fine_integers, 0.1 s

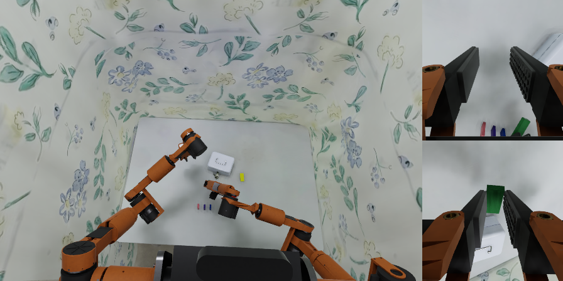R 408 82 103, 33 28 -90, 20 92 35, 18. L 533 184 133, 12 5 -99, 36 -93 0, 34. Camera 38 51 1327, 45 3 -89, 6 -100 0
40786,8214,10347,3630,27808,4680,1782,53289,18358,13282,-30581,-5732,-1979,3356

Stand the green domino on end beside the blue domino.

39850,5222,11269,8454,28650,6802,468,53290,18367,13277,-30580,-5730,-1980,3493
